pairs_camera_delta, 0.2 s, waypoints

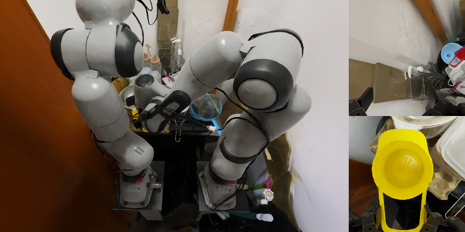R -144 48 943, -11 50 86, 83 -43 35, 66. L -37 -561 906, 34 6 94, 10 99 -10, 89. Camera 959, -2 -60 -80

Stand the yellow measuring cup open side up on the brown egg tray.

R: position x=+7 y=+23 z=+31 rotation rx=-1.4 ry=+3.4 rz=-0.8 grip=-41 | L: position x=-5 y=-3 z=+5 rotation rx=+0.0 ry=-2.0 rz=+1.5 grip=+1
